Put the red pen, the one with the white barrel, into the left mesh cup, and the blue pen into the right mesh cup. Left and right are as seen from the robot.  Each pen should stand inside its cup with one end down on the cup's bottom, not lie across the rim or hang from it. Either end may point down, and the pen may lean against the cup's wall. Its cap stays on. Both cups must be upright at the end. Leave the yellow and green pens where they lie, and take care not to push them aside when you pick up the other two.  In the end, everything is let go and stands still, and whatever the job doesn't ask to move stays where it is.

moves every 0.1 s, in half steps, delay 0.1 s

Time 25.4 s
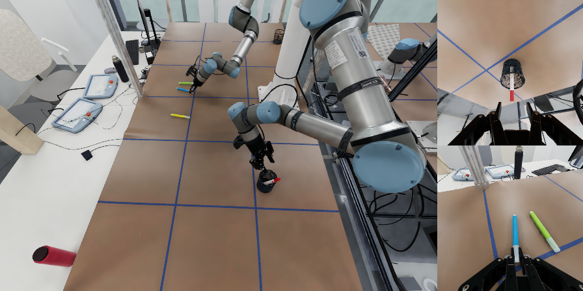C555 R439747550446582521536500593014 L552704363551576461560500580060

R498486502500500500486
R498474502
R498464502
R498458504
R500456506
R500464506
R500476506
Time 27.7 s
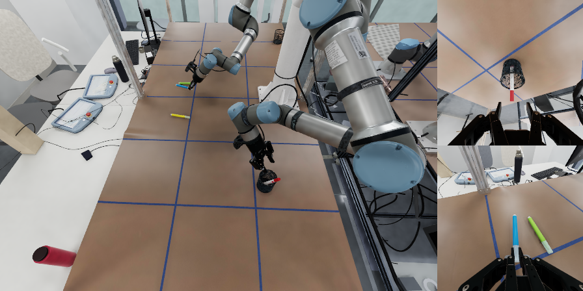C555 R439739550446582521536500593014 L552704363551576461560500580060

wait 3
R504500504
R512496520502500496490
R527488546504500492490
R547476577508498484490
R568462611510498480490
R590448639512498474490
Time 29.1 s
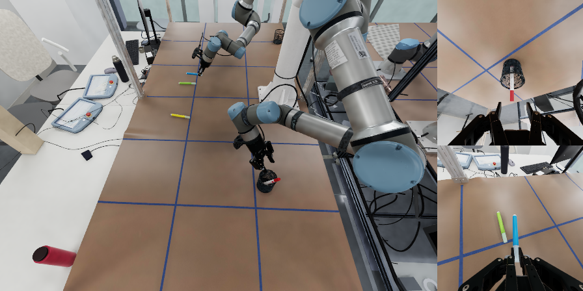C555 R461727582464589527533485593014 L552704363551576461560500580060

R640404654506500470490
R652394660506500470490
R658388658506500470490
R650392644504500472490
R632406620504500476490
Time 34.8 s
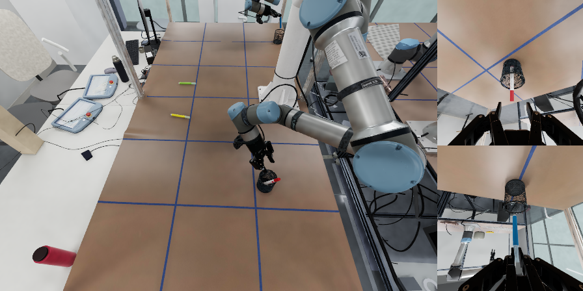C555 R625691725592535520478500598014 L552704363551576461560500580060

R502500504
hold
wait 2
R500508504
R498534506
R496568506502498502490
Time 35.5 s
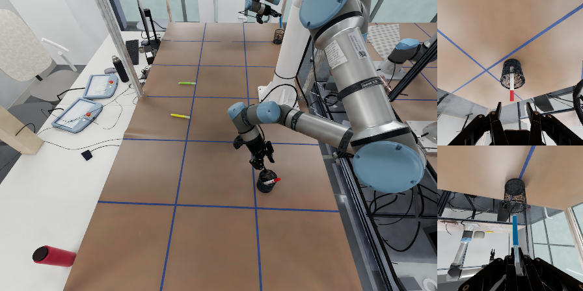C555 R625691726592534520478500598014 L552704363551576461560500580060

R494606506
R498632504
R504646500
R510642496500500498490
R514626494
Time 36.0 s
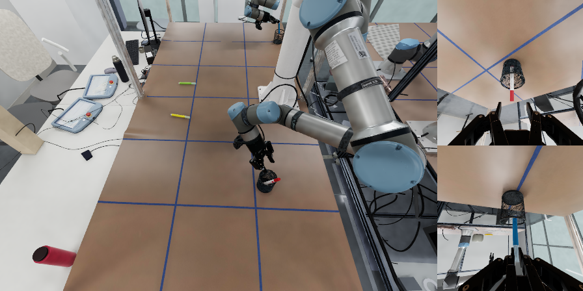C555 R625708727591535521478499597014 L552704363551576461560500580060

R514596492
R512564494
R508538494
R504520494
R502510496
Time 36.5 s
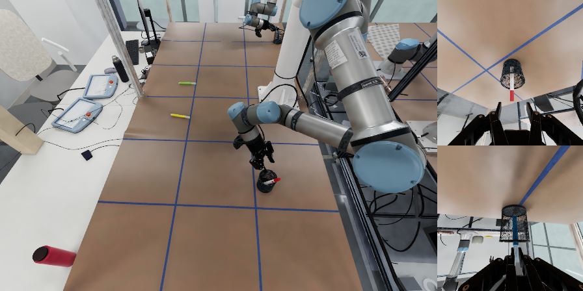C555 R626720727592534521478499598014 L552704363551576461560500580060

R500506496
R500504496
R500504496
R500502496
R500502496
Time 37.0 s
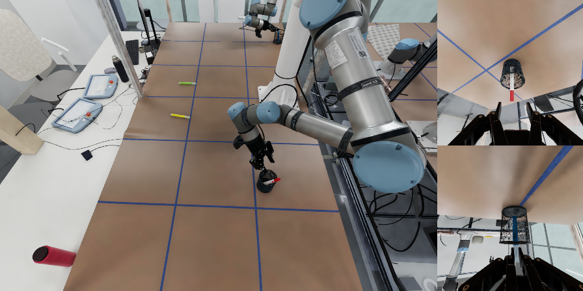C555 R627720726592534521478499598014 L552704363551576461560500580060

R500502496
R500502496
R500502496
R498502496
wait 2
R498502496
R498502496
hold
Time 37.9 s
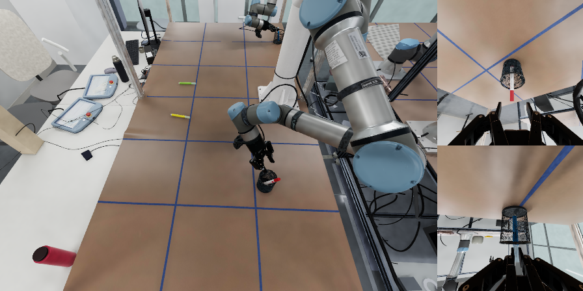C555 R627720726592534521478499598014 L552704363551576461560500580060

hold
hold
R500500498498500500526
R500500498498500500526
R500500500498500500526
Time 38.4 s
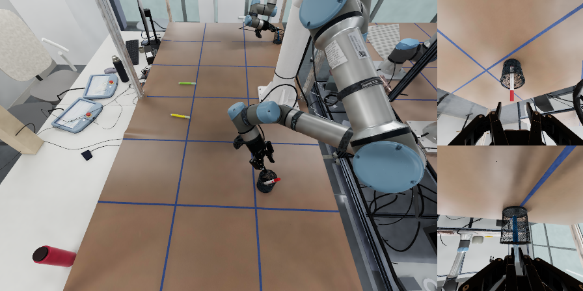C555 R626720726592534521478500598014 L552704363551576461560500580060

R500500500500500500526
R494490498500500500522
R490482498500500500507
R484472496500500500520
R480466498500500500520
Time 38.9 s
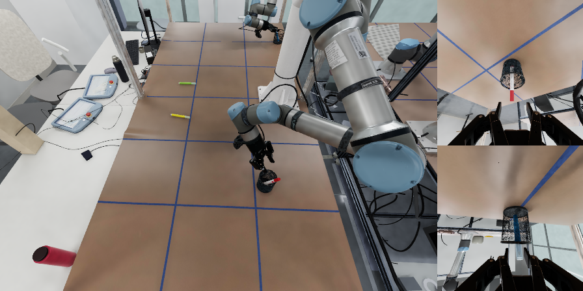C555 R626719725592534521478500597040 L552704363551576461560500580060

R478460500500500500520
R478458500500500500520
R478456500502500500510
R478456500
R478456500
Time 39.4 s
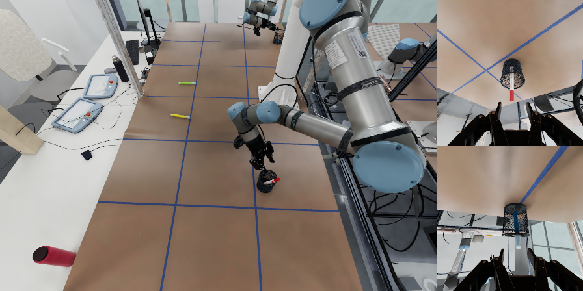C555 R622714725592535521478500597059 L552704363551576461560500580060

R478456498
R484466500
R490476500
R494486502
R498492502
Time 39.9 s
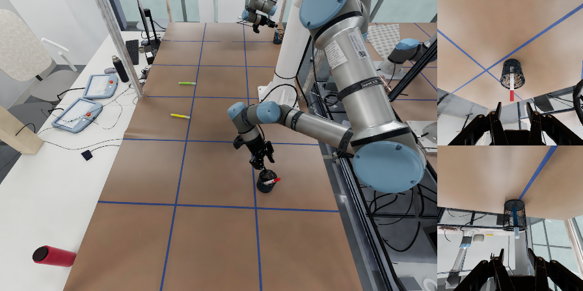C555 R619709724592534521478500598059 L552704363551576461560500580060

R498496502
hold
hold
hold
hold
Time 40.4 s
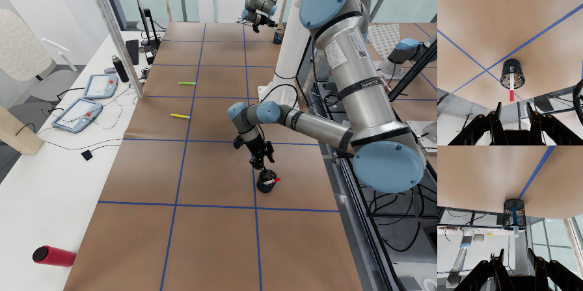C555 R619708724592534521478500598059 L552704363551576461560500580060

hold
hold
hold
hold
hold
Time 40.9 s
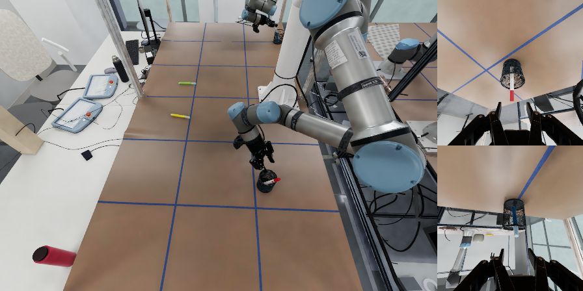C555 R619708724592534521478500597059 L552704363551576461560500580060

hold
hold
hold
hold
hold
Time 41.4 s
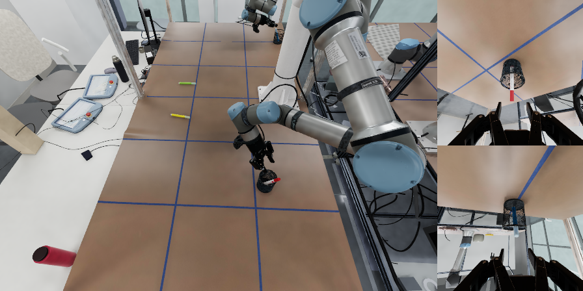C555 R619708724592534521478500597059 L552704363551576461560500580060

done
